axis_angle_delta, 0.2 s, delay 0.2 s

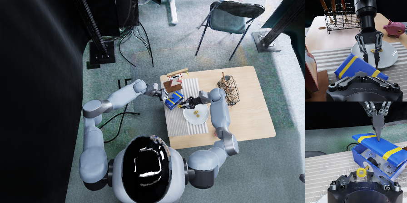R 433 -246 45, -4 71 -70, 99 -5 -11, 23. L 480 -186 98, -8 -81 -58, -100 9 0, 0. Camera 33 -9 1393, 31 -2 -95, -2 -100 1

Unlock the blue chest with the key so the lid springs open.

right position: 0.0 -0.1 0.0; rotation: -0.69 0.55 -0.47 0.4; gripper: 0.0
left position: 3.0 2.1 0.8; rotation: -0.49 -0.48 0.73 0.5
